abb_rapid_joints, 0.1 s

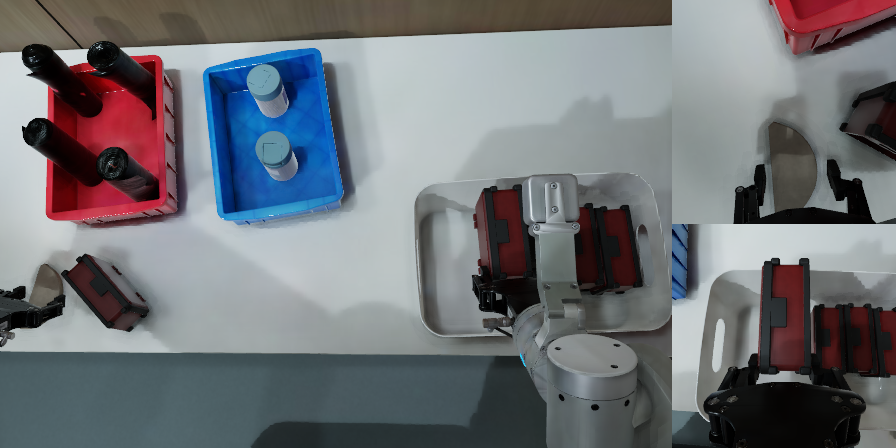R joints 79 58 -85 -84 110 46 -32, 575 -325 176, 51 4 -86, 9 -100 1, 46. L joints -81 47 114 -70 -108 28 11, 551 328 30, 44 -8 -90, -17 -98 0, 59. Camera 459 -194 861, 25 10 -96, 4 -100 -9
T_ROB_R: MoveAbsJ [79.4,58.4,-85.5,-83.5,110.5,46.0,-31.8], vmax, fine, tool0;
T_ROB_R: g_MoveTo 46.0;
T_ROB_L: MoveAbsJ [-80.6,46.7,114.2,-70.3,-108.3,27.8,10.9], vmax, fine, tool0;
T_ROB_L: g_MoveTo 58.9;

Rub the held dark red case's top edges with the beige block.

T_ROB_R: MoveAbsJ [76.2,56.9,-87.2,-81.3,107.1,42.4,-28.7], vmax, fine, tool0;
T_ROB_R: g_MoveTo 0.0;
T_ROB_L: MoveAbsJ [-83.1,43.9,114.1,-66.0,-110.4,36.3,9.7], vmax, fine, tool0;
T_ROB_L: g_MoveTo 59.5;
